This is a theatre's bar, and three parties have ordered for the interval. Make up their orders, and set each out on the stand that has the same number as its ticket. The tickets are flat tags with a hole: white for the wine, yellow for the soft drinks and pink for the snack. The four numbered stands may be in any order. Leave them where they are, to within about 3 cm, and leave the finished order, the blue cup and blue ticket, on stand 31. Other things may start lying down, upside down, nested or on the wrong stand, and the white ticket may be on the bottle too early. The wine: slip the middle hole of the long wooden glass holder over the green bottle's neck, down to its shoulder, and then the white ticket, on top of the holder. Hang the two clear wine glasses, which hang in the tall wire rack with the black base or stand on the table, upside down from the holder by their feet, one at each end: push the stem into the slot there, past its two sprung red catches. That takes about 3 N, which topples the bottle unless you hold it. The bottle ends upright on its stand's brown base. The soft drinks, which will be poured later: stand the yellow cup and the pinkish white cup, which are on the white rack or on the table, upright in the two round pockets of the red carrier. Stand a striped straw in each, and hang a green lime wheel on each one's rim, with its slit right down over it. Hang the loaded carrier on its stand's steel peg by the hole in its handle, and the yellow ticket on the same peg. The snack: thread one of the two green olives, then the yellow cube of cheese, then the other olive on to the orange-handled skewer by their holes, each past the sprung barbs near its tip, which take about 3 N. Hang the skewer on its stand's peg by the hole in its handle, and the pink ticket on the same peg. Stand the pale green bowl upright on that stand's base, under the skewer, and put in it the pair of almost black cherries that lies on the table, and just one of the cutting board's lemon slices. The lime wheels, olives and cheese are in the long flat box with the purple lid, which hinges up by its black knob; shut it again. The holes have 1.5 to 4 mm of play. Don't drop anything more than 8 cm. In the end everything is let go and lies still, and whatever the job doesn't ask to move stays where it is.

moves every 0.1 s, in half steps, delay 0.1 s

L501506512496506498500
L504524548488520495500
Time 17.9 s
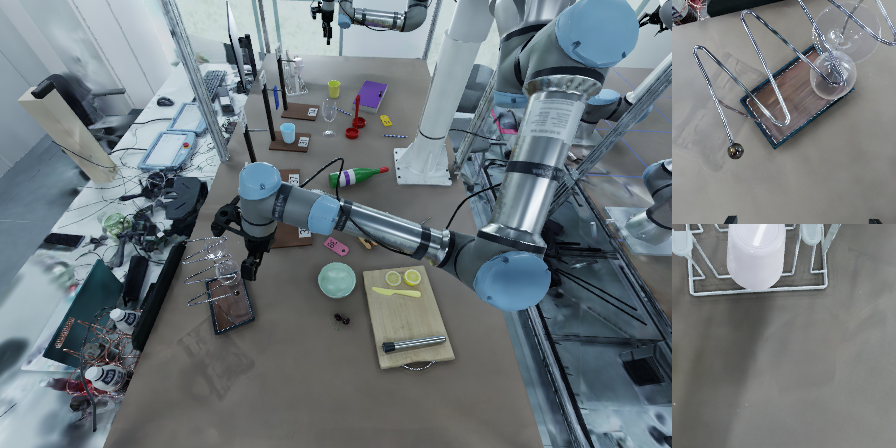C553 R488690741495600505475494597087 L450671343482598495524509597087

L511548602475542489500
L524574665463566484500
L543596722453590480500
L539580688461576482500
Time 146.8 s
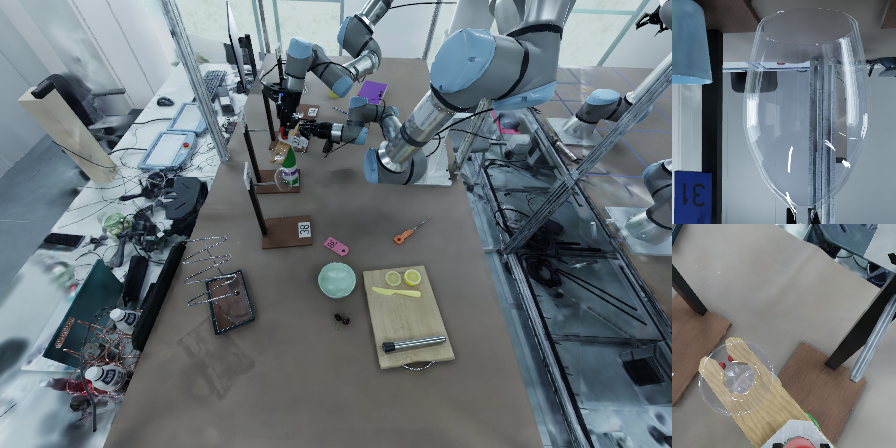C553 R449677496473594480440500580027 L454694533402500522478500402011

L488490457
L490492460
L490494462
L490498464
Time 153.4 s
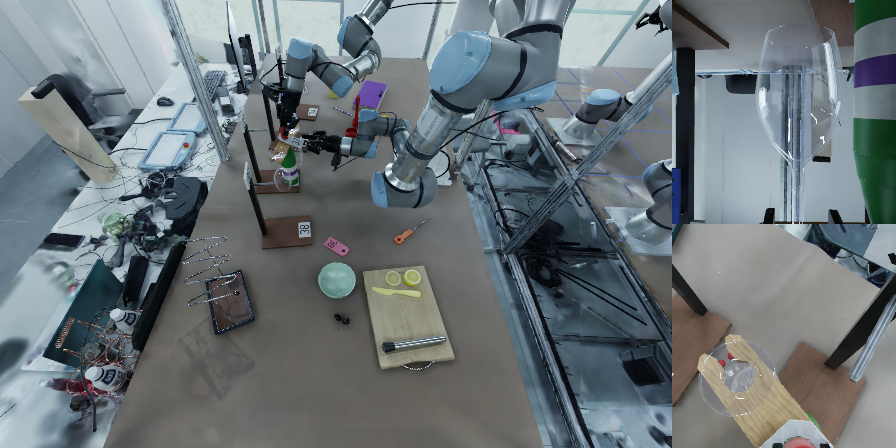C553 R449677496473594480440500580032 L464698515402500521479500402039

R500500500500500500520
hold
hold
hold
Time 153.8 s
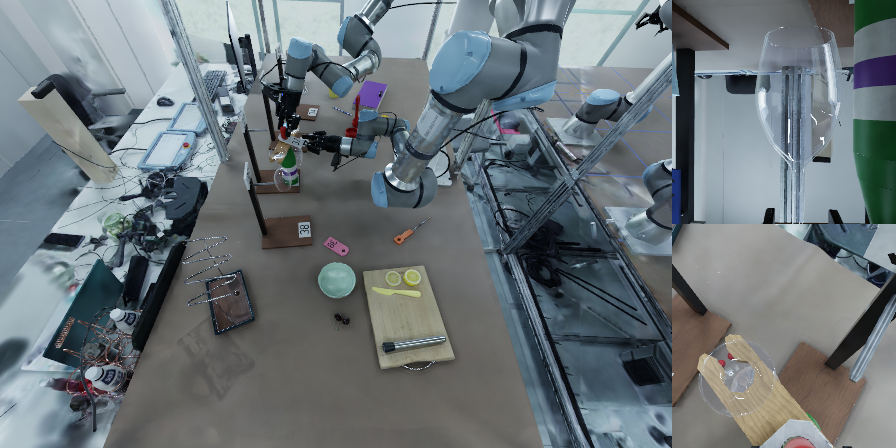C553 R449677496473594480440500580056 L464698515402500522478500402039

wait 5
R504480504
R510460509
R515424513
R517394517
R515390515
R515390511
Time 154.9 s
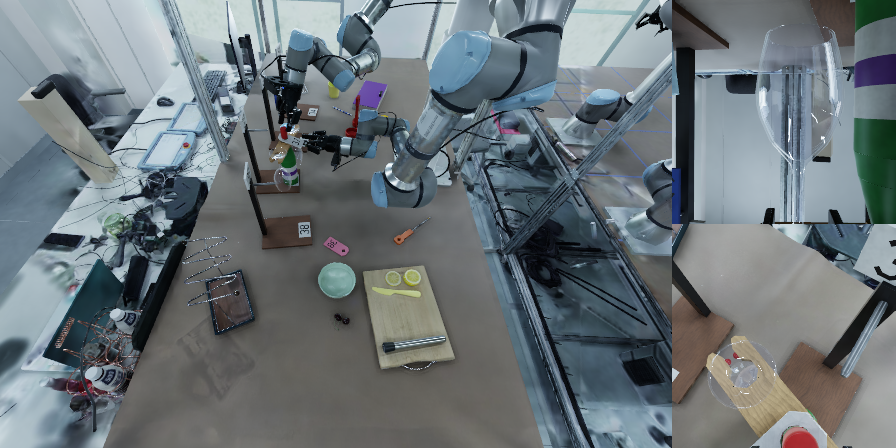C553 R451670497473594480440500580056 L464698515402500522478500402039

R510418506
R506444504
R502468502
R500482502
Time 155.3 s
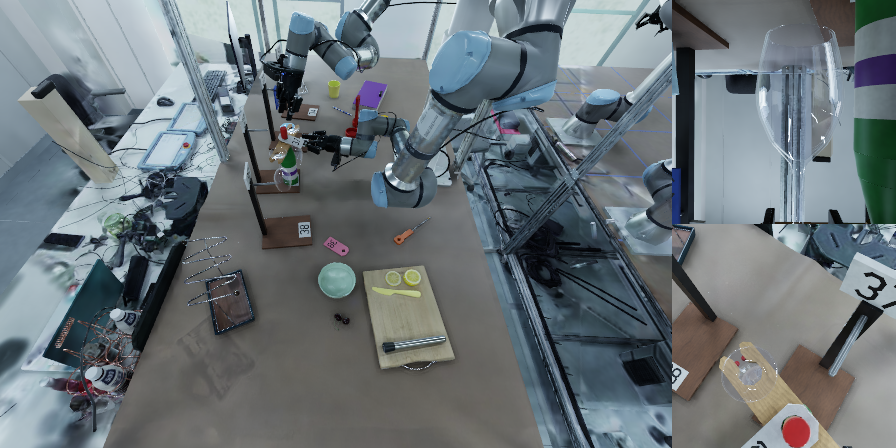C553 R452659498473594480440500580056 L464698515402500522478500402039

R500490500
R500494500
hold
hold
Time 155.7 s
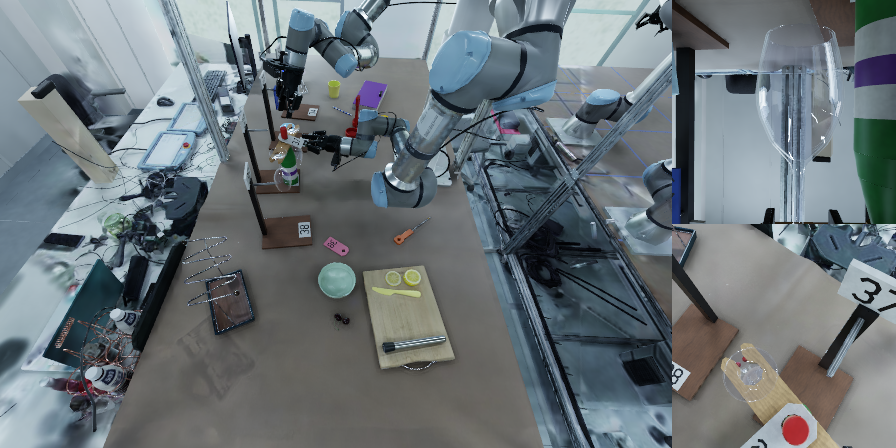C553 R452658498473594480440500580056 L464698515402500522478500402039

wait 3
R501514522
R504544578502496500500
R512580656504494498500
R525610733506494498500
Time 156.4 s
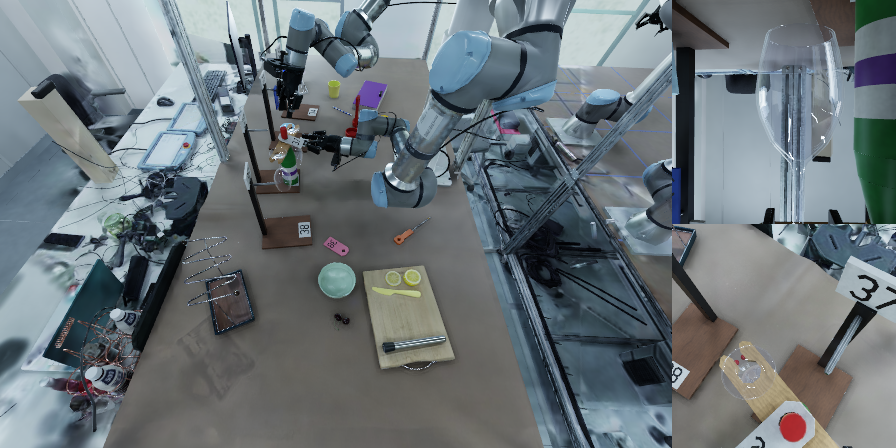C553 R452659501473594480440500580056 L464698515402500521479500402039

R526592703506494498500
R541592732506494498500
R551578728506494498500
R552564702506496498500
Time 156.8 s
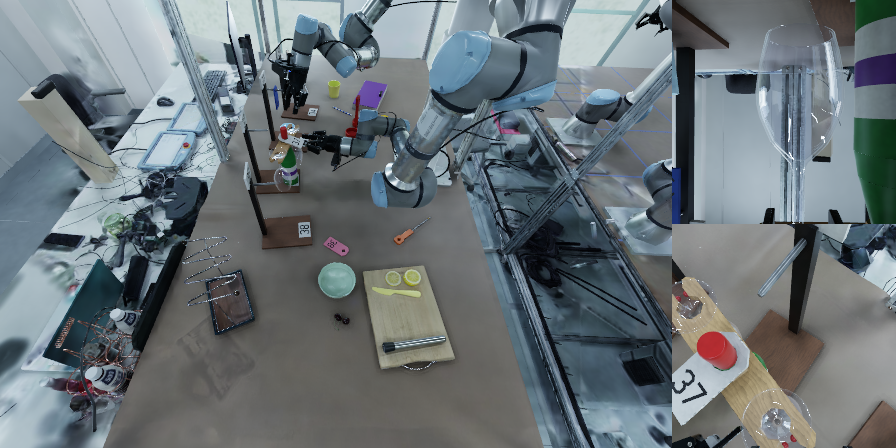C553 R456672530474595481437498578056 L464698515402500521479500402039

R541544648
R529526595
R517516551
R507508528
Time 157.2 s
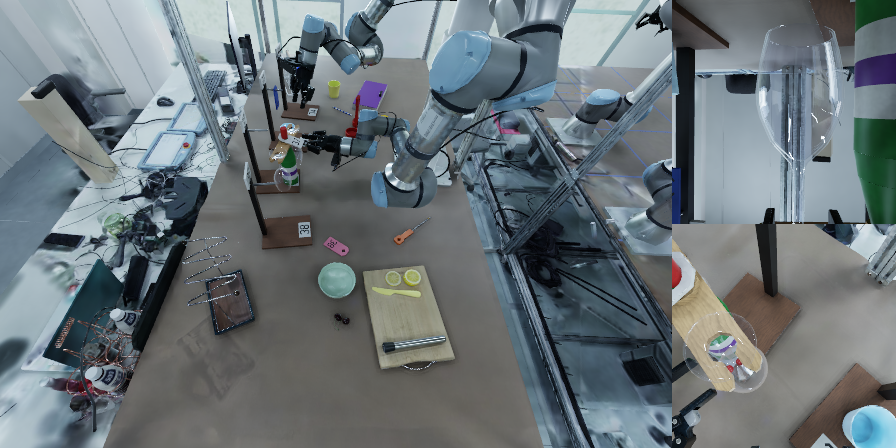C553 R460676545475595483436497577056 L464698515402500521479500402039

R503506514
R502504510
R500504506
hold
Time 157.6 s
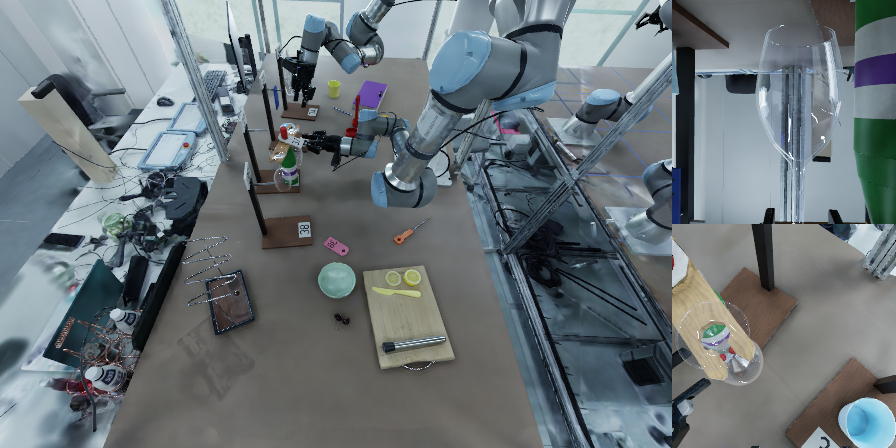C553 R461677548475595483436497577056 L464698515402500521479500402039

hold
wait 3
R498506508
R492522538
R484548585500498498500
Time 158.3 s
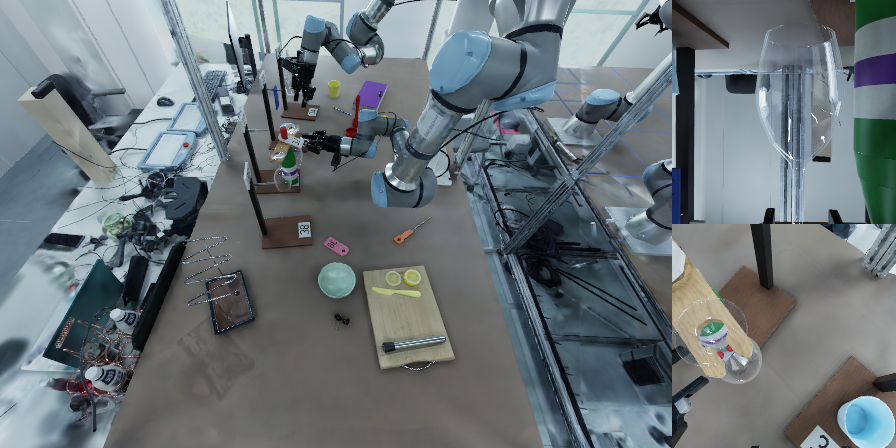C553 R461677549475595483437497577056 L464698515402500521479500402039

R477576643502496498500
R476602705504494498500
R481624765504492496500
R489600721504494498500
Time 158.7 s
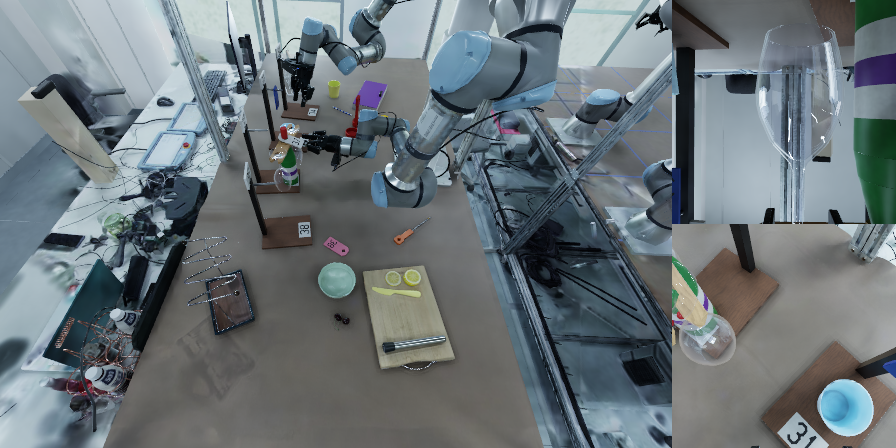C553 R458687567476596484435497576056 L464698515402500521479500402039

R503606760504494496500
R507576692
R526586743502494498500
R550592790502494498500
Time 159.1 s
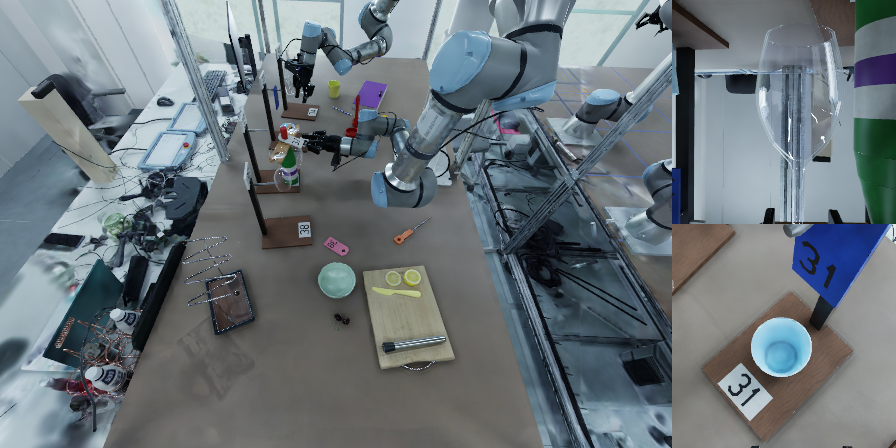C553 R458698592478596484434497575056 L464698515402500521479500402039

R546574744500494498500
R574576785500494498500
R562552709
R592554746500494498500
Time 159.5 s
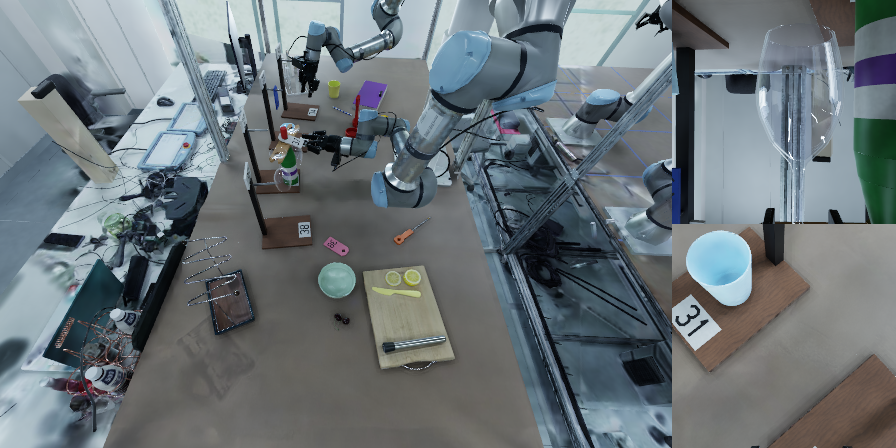C553 R463708624479597484432497573056 L464698515402500521479500402039

R575538685
R607540723500494498500
R638538746498494498500
R618528698
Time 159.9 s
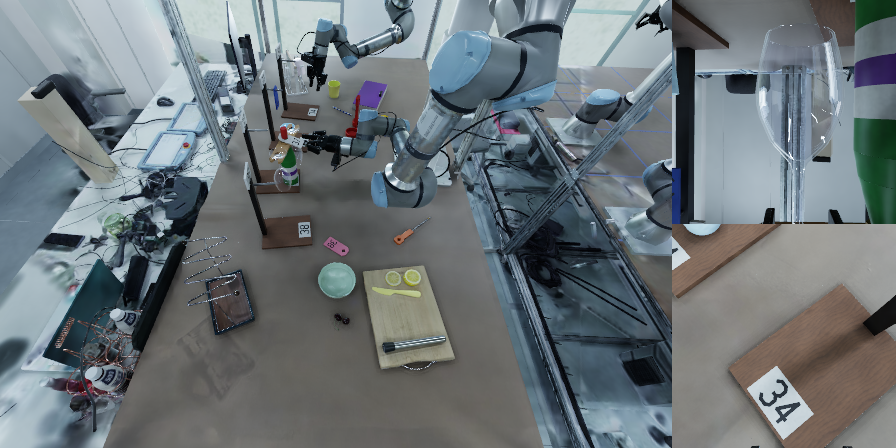C553 R473713650480597484430498572056 L464698515402500522478500402039

R640524707498496498500
R652518697498496498500
R659514686
R650510663498496498500
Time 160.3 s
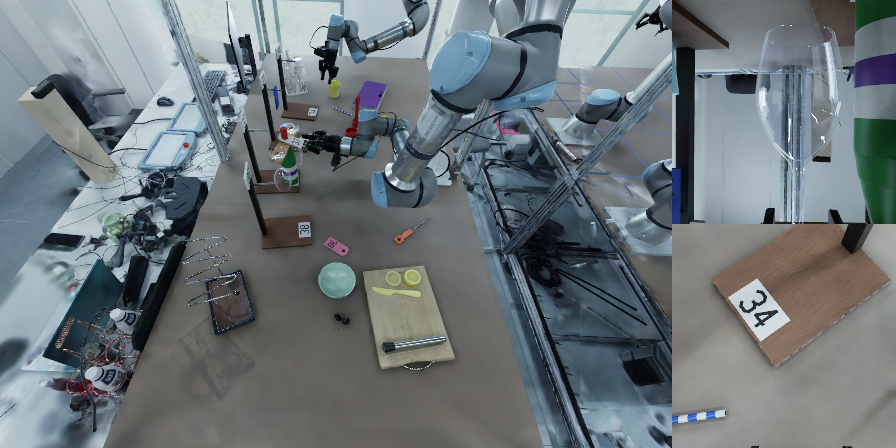C553 R490717676481597483429499570056 L464698515402500522478500402039

R620506620
R580502576
R548500542
R525500521
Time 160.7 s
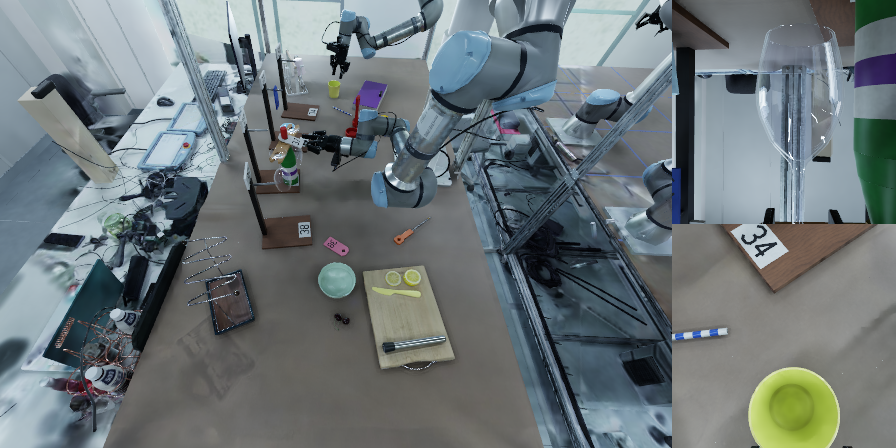C553 R505718692482597482428500570056 L464698515402500522478500402039

R512498509
R506498504
hold
hold
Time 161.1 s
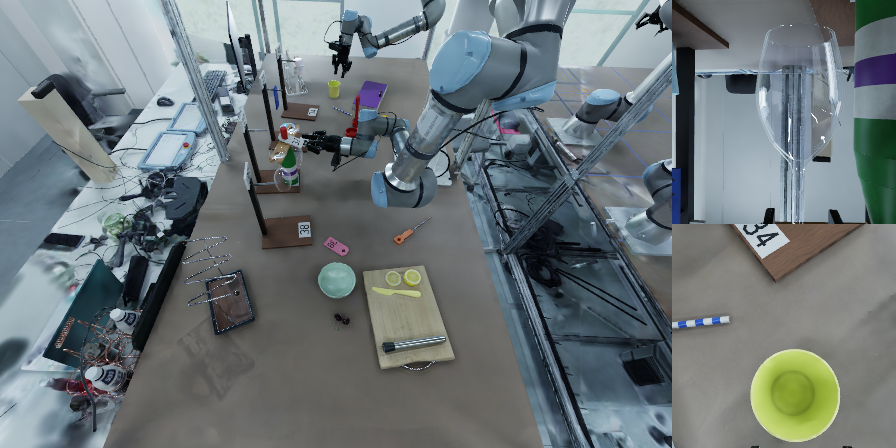C553 R507718694482597482428500569056 L464698515402500522478500402039

hold
hold
hold
R492508492500498500532
R485516485500500500532
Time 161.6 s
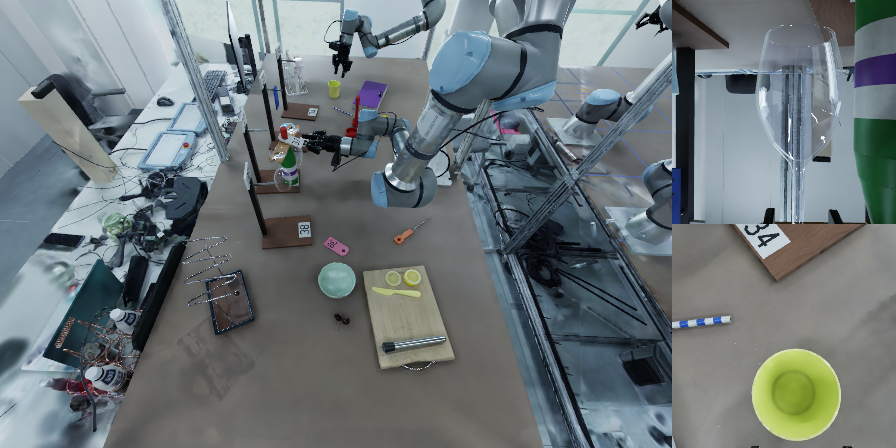C553 R507717694482597482428500569056 L464698515402500522478500402039

R479522479500500500532
R481524479500500500531
R481528479500500500515
R481530479
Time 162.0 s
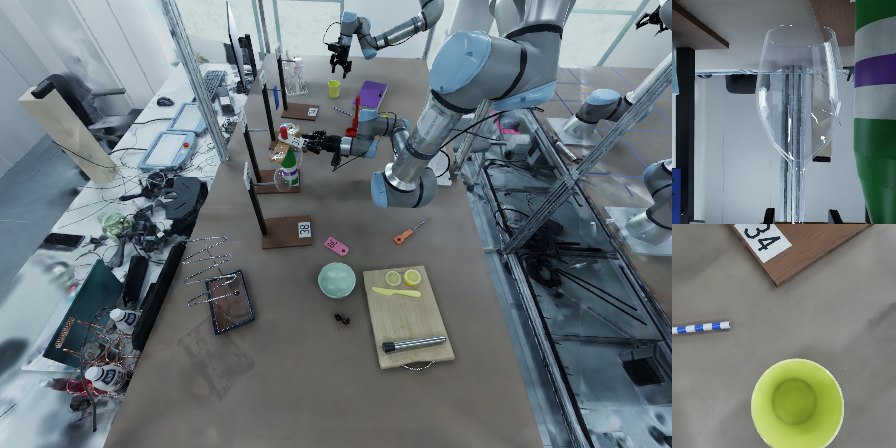C553 R506719692482597481428500569088 L464698515402500522478500402039

R479534477
R479536477
R477538475
R479536477
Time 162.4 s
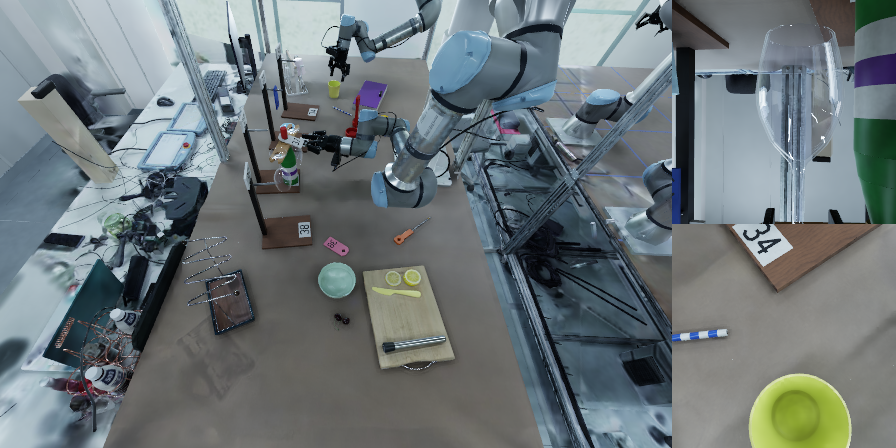C553 R503723690482597481427500569088 L464698515402500522478500402039

R481540481
R485542485
R487546489
R492540490
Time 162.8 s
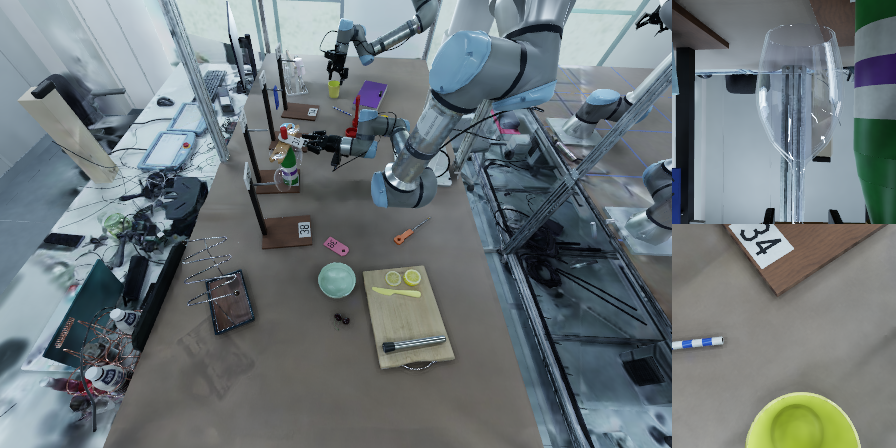C553 R501727687482597481427500569088 L464698515402500522478500402039

R494530494500500500460
R496520496500500500460
R498512498500500500460
R498506500
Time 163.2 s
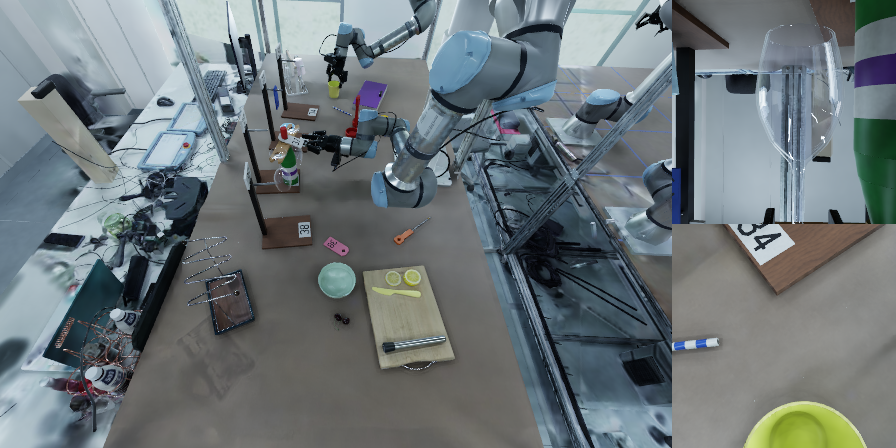C553 R500731686482597481427500569082 L464698515402500522478500402039

R500506500500500498460
R500506502500500498460
R500504502500500498460
R502504502
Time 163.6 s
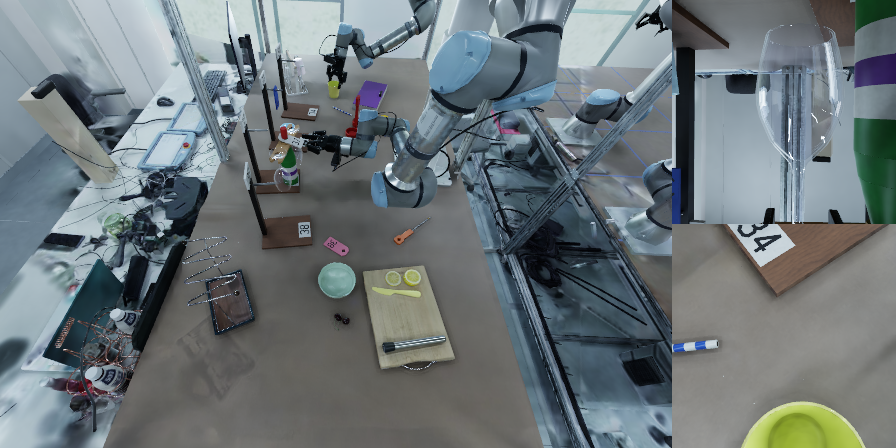C553 R500731686482596481427500569076 L464698515402500522478500402039

R502504502
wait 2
R502484502
R502464502
R500428502
R500396502
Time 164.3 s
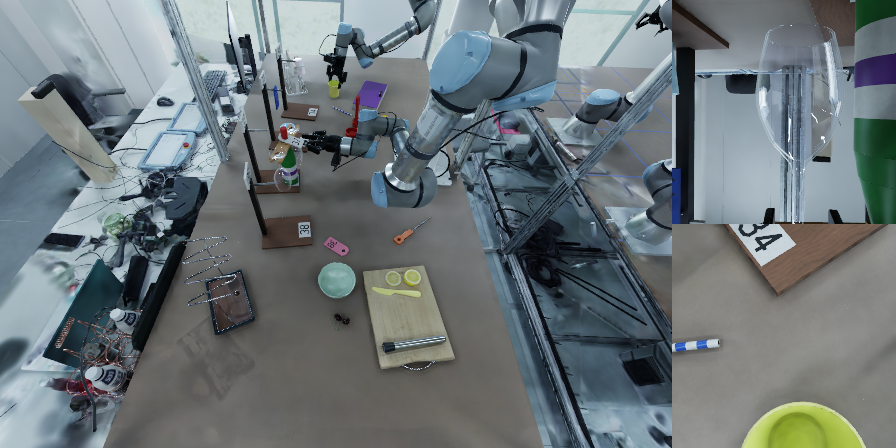C553 R500730686482597481427500569076 L464698515402500522478500402039

R500376502
R500362502
R502372500
R502386500
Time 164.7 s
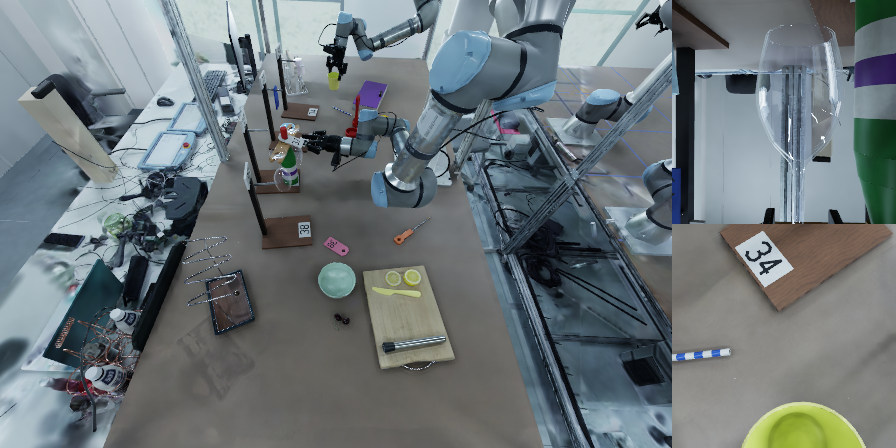C553 R500716686483597481427500569076 L464698515402500522478500402039

R502420500
R502448500
R502472502
R502486502
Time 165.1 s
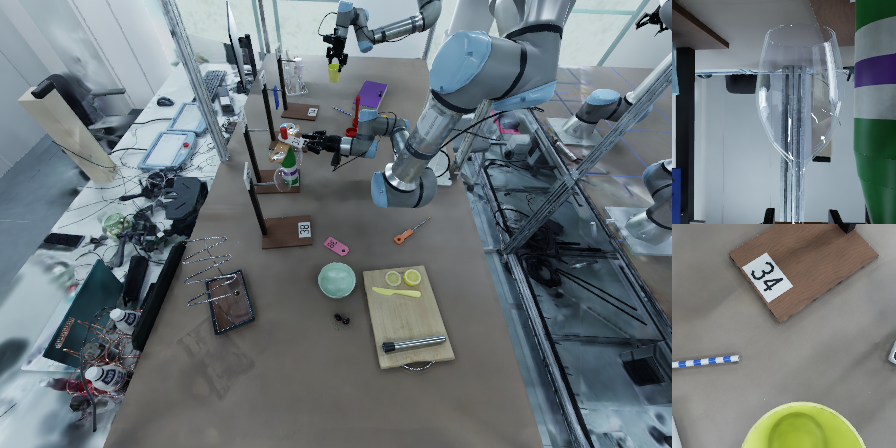C553 R500705686483597481427500569076 L464698515402500522478500402039

R502492502
R500496502
hold
hold
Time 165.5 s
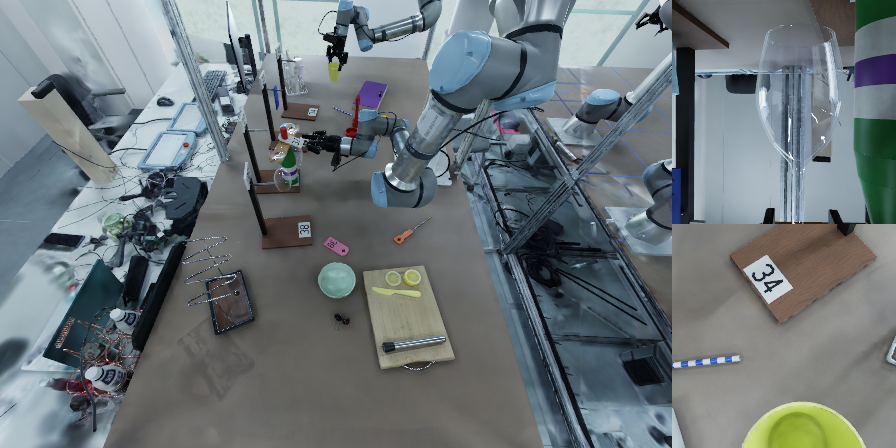C553 R500704686483597481427500569076 L464698515402500522478500402039

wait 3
R503506482502494500490
R511520435504480500490
R529538366508456498490
R556558291508430498490
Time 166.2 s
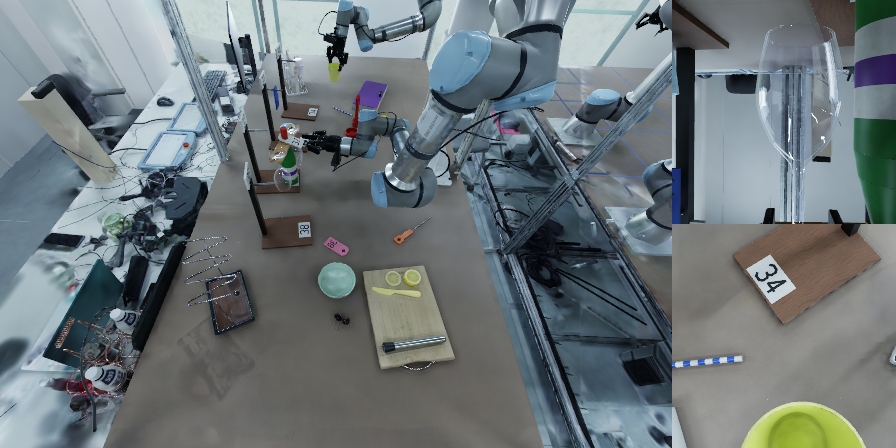C553 R500705684483597481425500566076 L464698515402500522478500402039

R593570225508408498490
R583558270506422498490
R616556244502414498490
R591538313500438500490
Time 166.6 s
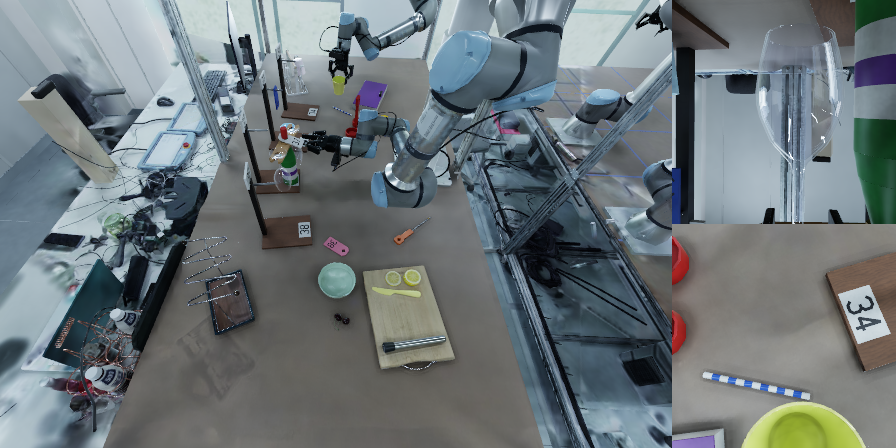C553 R508712657491598480408499540076 L464698515402500522478500402039

R620536288496428500490
R641532281494426500490
R618522324494440498490
R624516334492442498490
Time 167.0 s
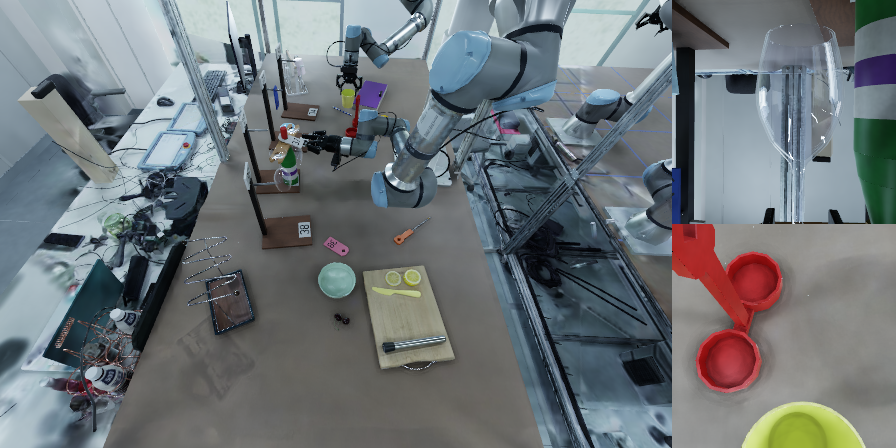C553 R524717628498597477400500507076 L464698515402500522478500402039

R602510371492454498490
R574506410494468500490
R547502444496480500490
R526500469498490500490
